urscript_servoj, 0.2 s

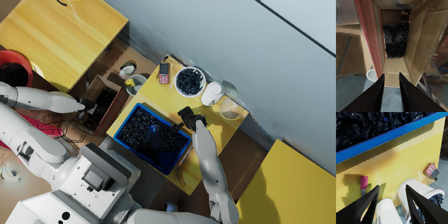R joints -41 -50 57 112 28 18 71, 505 -97 599, 12 38 -92, 31 86 40, 54. L joints 25 87 -85 -119 -72 -14 37, 243 405 385, 13 2 -99, -13 99 0, 30. Camera 290 -124 1962, 13 8 -99, 59 -81 1
servoj([-0.7233, -0.8778, 0.9988, 1.9616, 0.4885, 0.3186, 1.2320]) # right
rq_move(101) # right
servoj([0.4291, 1.5103, -1.4791, -2.0738, -1.2580, -0.2443, 0.6455]) # left
rq_move(171) # left

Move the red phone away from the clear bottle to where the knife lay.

servoj([-0.7385, -0.7551, 1.0796, 2.0163, 0.7138, 0.3164, 1.2147]) # right
rq_move(81) # right
rq_move(168) # left
